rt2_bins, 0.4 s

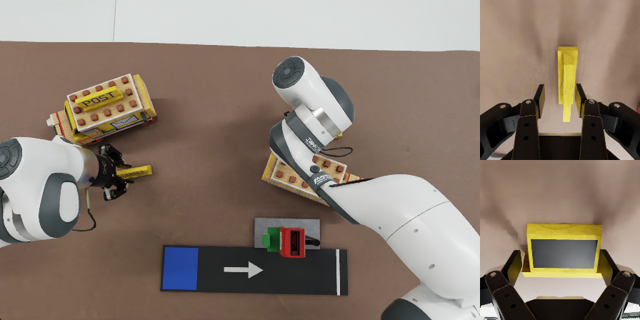R 696 -269 21, -4 -50 -86, 100 -6 -1, 86. L 538 292 48, 3 -25 -97, 98 18 -2, 40. Camera 450 10 878, 15 -2 -99, 0 -100 2

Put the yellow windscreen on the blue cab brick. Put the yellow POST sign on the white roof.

0 128 128 128 128 128 128 4 128 128 128 128 128 128 137
